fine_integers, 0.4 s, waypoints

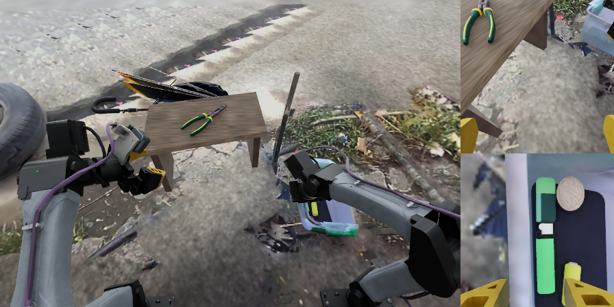R 307 -205 101, 42 -15 -90, -4 -99 15, 34. L 273 237 335, 54 -65 -54, -76 -65 1, 84. Camera -99 51 817, 63 -2 -77, -4 -100 0
30695,-20486,10140,29179,-77,6413,3356,27268,23676,33541,22203,-10211,12098,8372

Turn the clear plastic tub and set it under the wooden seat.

30515,-20139,9819,29444,-118,6313,3480,27251,23656,33543,22189,-10209,12097,8455
